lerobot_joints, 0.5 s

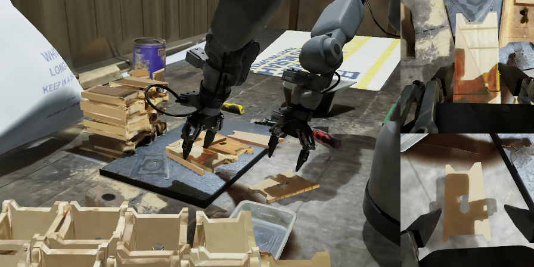R joints -21 68 -75 91 67 -38 27, 263 78 62, 15 31 -94, 90 -43 0, 99. L joints 18 -33 59 -96 -96 27 -34, 427 246 125, 33 -7 -94, -22 -97 0, 66. Camera -52 1023 551, 47 -79 -38, -86 -51 0
{"right_j1.pos": -20.8, "right_j2.pos": 68.4, "right_j3.pos": -75.2, "right_j4.pos": 91.2, "right_j5.pos": 66.8, "right_j6.pos": -38.2, "right_j7.pos": 27.0, "right_grip.pos": 97, "left_j1.pos": 17.6, "left_j2.pos": -33.5, "left_j3.pos": 59.1, "left_j4.pos": -96.1, "left_j5.pos": -96.0, "left_j6.pos": 27.2, "left_j7.pos": -34.3, "left_grip.pos": 65}

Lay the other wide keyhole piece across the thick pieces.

{"right_j1.pos": -20.4, "right_j2.pos": 69.4, "right_j3.pos": -77.4, "right_j4.pos": 92.1, "right_j5.pos": 70.2, "right_j6.pos": -37.0, "right_j7.pos": 30.7, "right_grip.pos": 97, "left_j1.pos": 15.4, "left_j2.pos": -33.5, "left_j3.pos": 61.9, "left_j4.pos": -96.1, "left_j5.pos": -96.8, "left_j6.pos": 26.0, "left_j7.pos": -34.2, "left_grip.pos": 24}
